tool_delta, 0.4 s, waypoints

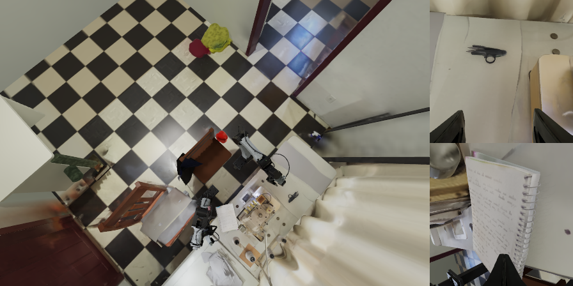R 6 1702 -286, 76 61 20, -58 79 -21, 0. L 467 1518 58, 59 64 -49, -63 -1 -78, 53. Camera 1779, 0 97 23, 100 0 0

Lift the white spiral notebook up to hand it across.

R449504490513500501531 L484497471496515457501
